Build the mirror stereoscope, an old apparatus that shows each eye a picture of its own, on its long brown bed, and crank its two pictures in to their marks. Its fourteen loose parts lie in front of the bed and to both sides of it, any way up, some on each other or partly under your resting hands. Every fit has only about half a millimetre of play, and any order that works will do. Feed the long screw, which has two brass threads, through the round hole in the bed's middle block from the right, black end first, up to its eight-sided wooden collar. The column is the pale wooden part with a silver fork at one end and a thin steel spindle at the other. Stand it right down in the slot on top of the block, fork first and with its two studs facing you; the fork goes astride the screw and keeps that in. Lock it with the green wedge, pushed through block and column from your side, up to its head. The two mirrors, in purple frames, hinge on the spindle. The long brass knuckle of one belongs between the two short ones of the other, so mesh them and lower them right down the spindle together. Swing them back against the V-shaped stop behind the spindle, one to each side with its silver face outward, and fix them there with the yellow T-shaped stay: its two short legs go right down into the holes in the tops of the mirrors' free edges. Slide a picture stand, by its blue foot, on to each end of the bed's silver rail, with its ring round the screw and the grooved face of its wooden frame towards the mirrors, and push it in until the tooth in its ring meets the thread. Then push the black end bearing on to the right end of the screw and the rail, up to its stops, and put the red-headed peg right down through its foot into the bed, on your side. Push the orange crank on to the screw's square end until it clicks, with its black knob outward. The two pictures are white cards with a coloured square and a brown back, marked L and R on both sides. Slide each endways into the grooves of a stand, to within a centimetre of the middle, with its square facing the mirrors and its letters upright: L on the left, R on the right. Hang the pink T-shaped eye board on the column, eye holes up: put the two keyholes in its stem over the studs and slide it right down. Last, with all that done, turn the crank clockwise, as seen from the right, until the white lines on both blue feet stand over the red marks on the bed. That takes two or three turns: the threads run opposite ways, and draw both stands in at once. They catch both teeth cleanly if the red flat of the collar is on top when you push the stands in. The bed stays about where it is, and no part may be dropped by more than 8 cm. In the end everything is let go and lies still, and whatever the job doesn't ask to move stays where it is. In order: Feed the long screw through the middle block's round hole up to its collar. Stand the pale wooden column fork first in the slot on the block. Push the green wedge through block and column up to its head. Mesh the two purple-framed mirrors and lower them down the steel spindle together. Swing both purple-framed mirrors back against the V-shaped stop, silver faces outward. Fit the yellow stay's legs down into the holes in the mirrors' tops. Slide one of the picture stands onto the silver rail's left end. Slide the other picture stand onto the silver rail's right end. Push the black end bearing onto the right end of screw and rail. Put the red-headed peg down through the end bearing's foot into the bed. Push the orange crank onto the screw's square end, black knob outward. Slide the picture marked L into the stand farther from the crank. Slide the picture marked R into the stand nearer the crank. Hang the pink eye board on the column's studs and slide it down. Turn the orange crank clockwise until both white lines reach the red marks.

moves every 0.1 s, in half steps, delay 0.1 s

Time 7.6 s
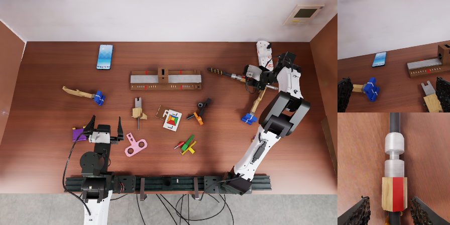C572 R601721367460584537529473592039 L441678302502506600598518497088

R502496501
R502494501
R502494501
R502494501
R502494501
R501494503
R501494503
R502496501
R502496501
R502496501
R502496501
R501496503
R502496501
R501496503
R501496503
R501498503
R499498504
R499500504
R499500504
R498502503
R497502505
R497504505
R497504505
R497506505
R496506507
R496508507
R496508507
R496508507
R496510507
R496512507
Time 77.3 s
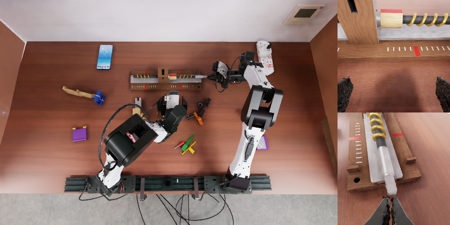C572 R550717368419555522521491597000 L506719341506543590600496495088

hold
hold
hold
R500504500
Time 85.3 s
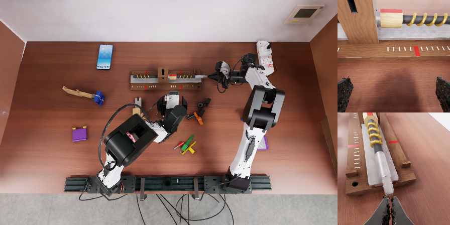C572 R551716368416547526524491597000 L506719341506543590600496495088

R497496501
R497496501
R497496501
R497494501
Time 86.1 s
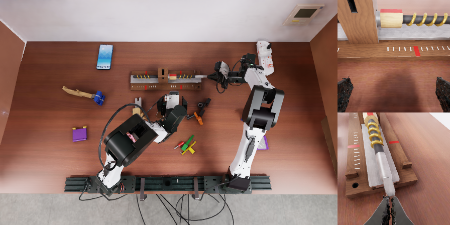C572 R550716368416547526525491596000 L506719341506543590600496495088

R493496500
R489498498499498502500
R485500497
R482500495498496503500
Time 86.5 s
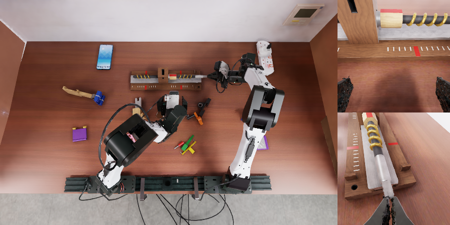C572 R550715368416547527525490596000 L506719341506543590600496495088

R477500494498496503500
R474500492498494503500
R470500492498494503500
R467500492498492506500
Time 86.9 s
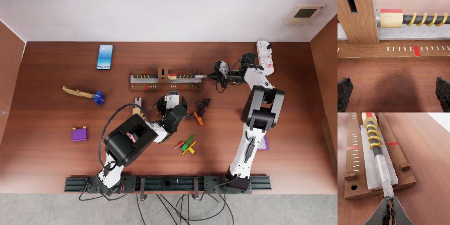C572 R550715369416547527525490596000 L506719341506543590600496495088

R463500490498492506500
R459500489498490506500
R455500489497490508500
R453500488497488508500
R500500500500500500500
R500500500
R497500498
R495500497
R497500498
R498500499
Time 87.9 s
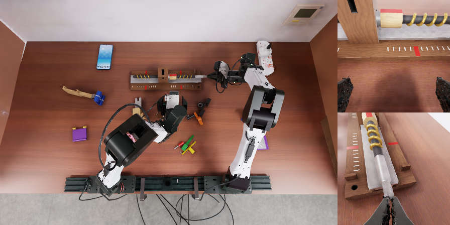C572 R550715368416548527525490596000 L506719341506543590600496495088

R500500500
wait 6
R498498503
R498498503
R496500502
R495500504
R493500503
R493500503
R492500502
R492500502
R490500501
R489500502
R487500501
R487500501
R487500501
R482500498
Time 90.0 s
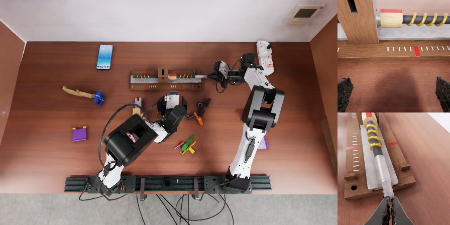C572 R550715369416548527525490596000 L506719341506543590600496495088

R478500497
R474500492496496502500
R500500500500500500500
R500500500
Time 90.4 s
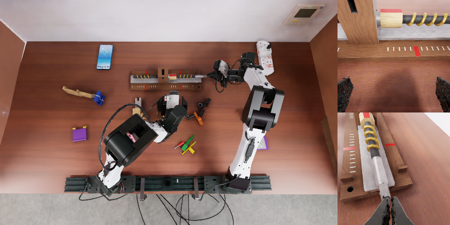C572 R549715370417548528525488596000 L506719341506543590600496495088

hold
hold
hold
R500500500
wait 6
R515502503
R528504504503502502500
R527488506506502502535
R521478502506502502535
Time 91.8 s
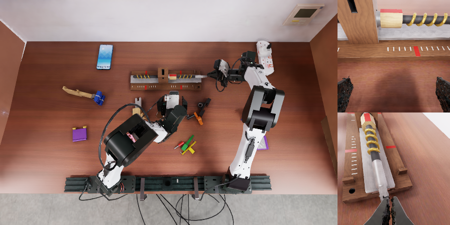C572 R549713370416547527524488596008 L506719341506543590600496495088

R522480500504504501520
R523480498
R507494497504496491500
R491510496505486482500
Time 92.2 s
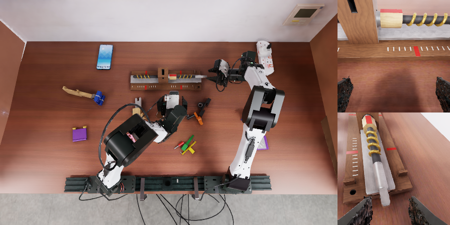C572 R549712369416546527524488596035 L506719341506543590600496495088

R487510501512480475500
R487514506517478471500
R490528501514478471500
R498536499512480472500
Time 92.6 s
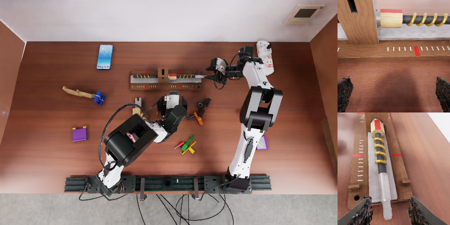C572 R545708368417552521513481597035 L506719341506543590600496495088

R501538498512480472500
R499542497510478471500
R497556493502486479500
R497570493496494485500
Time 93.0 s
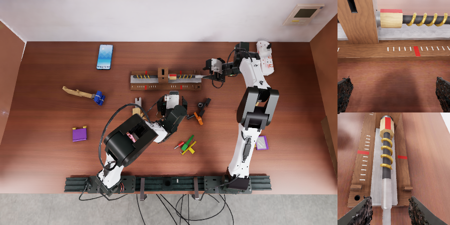C572 R542708368422560516499474596035 L506719341506543590600496495088

R497574493489502491500
R497574493487504494500
R496572488484504494500
R496570488483504496500
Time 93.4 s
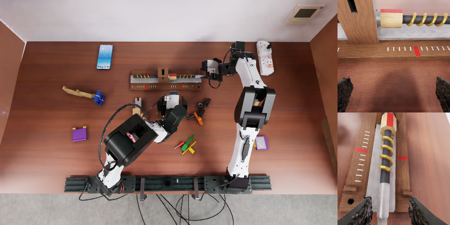C572 R539710369423562516496470595035 L506719341506543590600496495088

R499568487483504496500
R501568488483506496500
R508552491488506497500
R515534496491506499500
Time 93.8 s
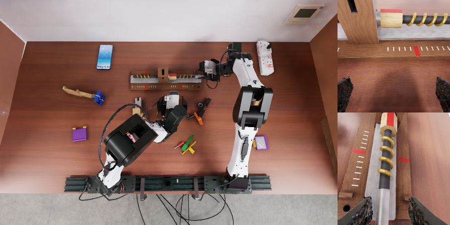C572 R537712369423562516495470595035 L506719341506543590600496495088

R516532494491504499500
R516532494492504497500
R516532494492504497500
R516532494492504497500
R516532494492504497500
R516532494492504497500
R513532494492504497500
R512530493491504499500
R511528495493504500500
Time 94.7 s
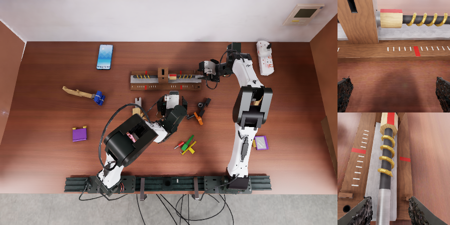C572 R537713369424563515495471596035 L506719341506543590600496495088

R509518497
R507506500
hold
hold
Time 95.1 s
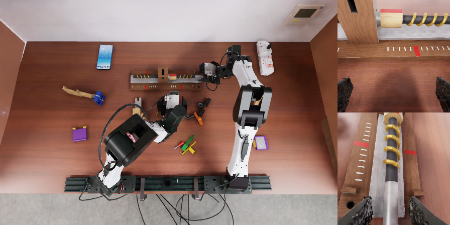C572 R539716368424564514497474597035 L506719341506543590600496495088

hold
hold
R500498500500500500465
R500498500500498500465
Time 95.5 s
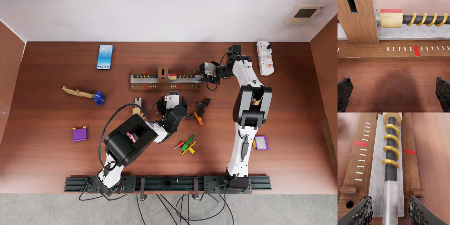C572 R539716368424564515497474597024 L506719341506543590600496495088

R500498500502500501488
R499498502503498499488
R500498500501498498488
hold
R500496500500500500490
R499494502
R499492502
R501492503
R501492503
R499492502
R499492502
R501492503
R501492503
R501492503
R499494502
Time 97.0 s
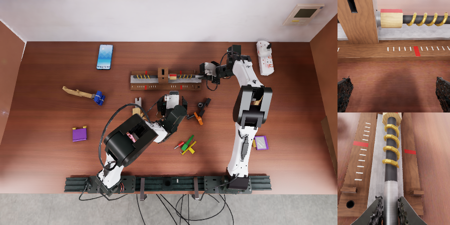C572 R539716368424564514497475597014 L506719341506543590600496495088

R499494502
R499494502
R499496502
R499496502
R499494502
R499496502
R499496502
R499496502
R499496502
R499496502
R499496502
R499496502
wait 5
R497496501
R496496499
R496496499
R494496498
R494496498
R492496497
R491496499
R491498499
R491498499
R491498499
R491498499
R491498499
R491498499
R489498498
R488498499
R488498497
R486498496
R482496495498500503490
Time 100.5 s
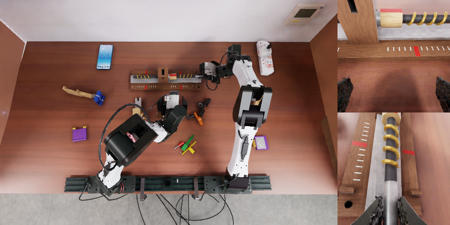C572 R539716369424564515497474596014 L506719341506543590600496495088

R478496493
R500500500500500500490
hold
hold
hold
hold
R500500500
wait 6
R501500498
hold
R502498497
R502498497
R502498494
R502498494
R502498494
R499496494
R498498492494500501490
R498498492488500499490
R497498493491500499490
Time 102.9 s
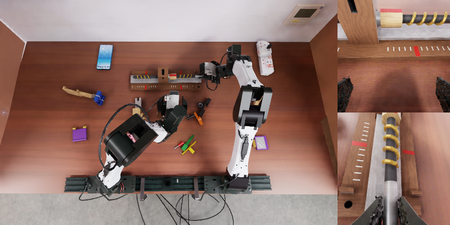C572 R539716369425564515497475597014 L506719341506543590600496495088

R493502496
R489506498509498504490
R489508498519498503490
R487506494517500504490
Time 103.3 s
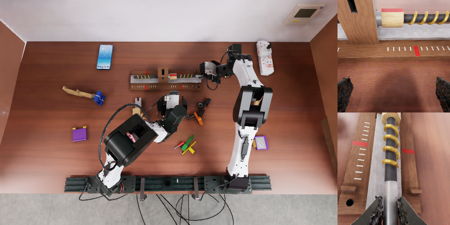C572 R539716369425564516497473596014 L506719341506543590600496495088

R488500497512500501490
R488498497496500499490
R486498496484500499490
R487494498475500498490
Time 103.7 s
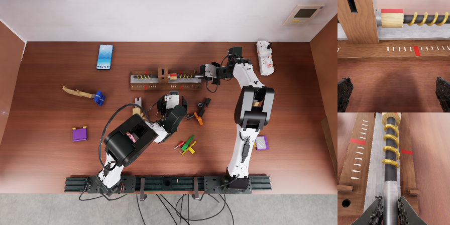C572 R539716369425563519498468595014 L506719341506543590600496495088

R484500499472498503490
R486500500488498504490
R487500498502498504490
R489502495514498504490
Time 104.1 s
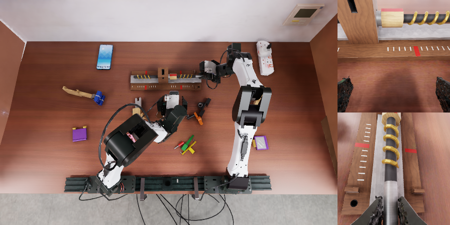C572 R539715368426566512498480598014 L506719341506543590600496495088

R490506493523500506490
R496500492521500502490
R494500494514500500490
R493502496497500501490
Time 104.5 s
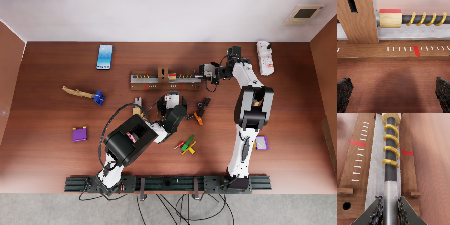C572 R538716369424562519498468595014 L506719341506543590600496495088

R491500496484500499490
R491496499475500498490
R489500502473498501490
R489500502488498504490
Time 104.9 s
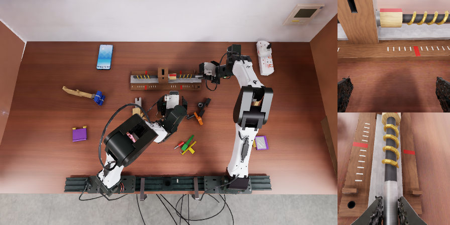C572 R539715368426566515498476597014 L506719341506543590600496495088

R491500503504498505490
R491502499511498505490
R492504494516500506490
R496498492506500502490
